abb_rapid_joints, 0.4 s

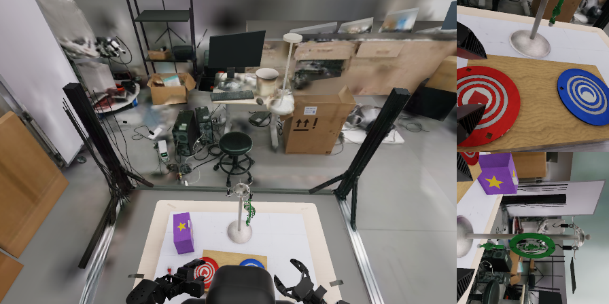R joints 1 -83 67 -119 -26 -50 -26, 292 -184 215, 77 64 0, 64 -77 0, 94. L joints 44 65 0 -152 -25 29 -29, 292 152 133, 52 -49 -70, -80 2 -60, 57. Camera -75 20 1256, 71 2 -71, 2 -100 -1
T_ROB_R: MoveAbsJ [1.4,-83.1,67.3,-119.1,-25.9,-50.3,-25.7], vmax, fine, tool0;
T_ROB_R: g_MoveTo 94.3;
T_ROB_L: MoveAbsJ [43.9,65.3,-0.2,-152.4,-24.9,29.4,-28.9], vmax, fine, tool0;
T_ROB_L: g_MoveTo 56.6;

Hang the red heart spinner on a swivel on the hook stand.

T_ROB_R: g_MoveTo 94.4;
T_ROB_L: MoveAbsJ [68.6,60.8,22.0,-125.6,-40.2,-20.9,8.6], vmax, fine, tool0;
T_ROB_L: g_MoveTo 38.6;
